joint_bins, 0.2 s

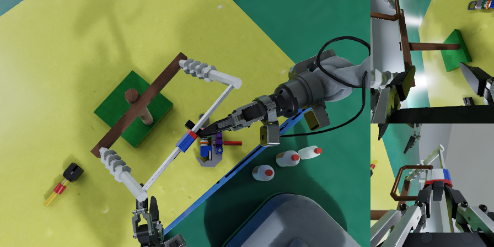R joints -115 -50 49 106 -4 18 56, 503 4 417, 35 93 8, -7 -6 100, 25. L joints 64 -15 -22 -126 9 5 26, 496 182 293, 75 -50 -44, -45 11 -89, 71. Camera 463 91 957, 14 -13 -98, -67 -74 0

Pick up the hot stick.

128 128 128 128 128 128 128 63 107 118 143 139 131 134 149 181
